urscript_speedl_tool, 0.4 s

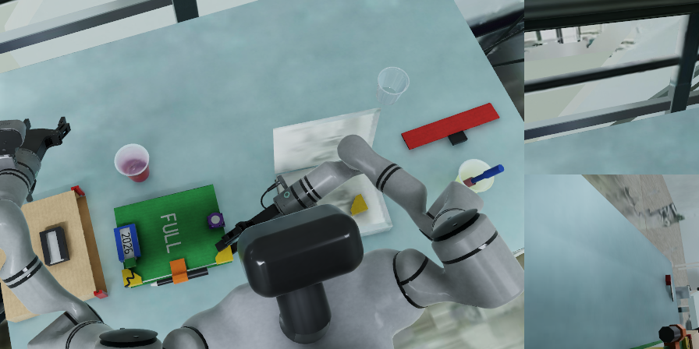R -68 1135 277, -79 41 -46, -42 -91 -9, 47. L -423 985 480, -6 58 81, 100 1 7, 64. Camera 1194, 0 93 36, 100 0 0

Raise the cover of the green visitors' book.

speedl(in_tool([-0.005, 0.050, -0.009, -0.10, -0.01, 0.30]), a=5) # right
rq_move(73) # right
speedl(in_tool([0.000, 0.000, 0.000, 0.00, 0.00, 0.00]), a=5) # left
rq_move(0) # left
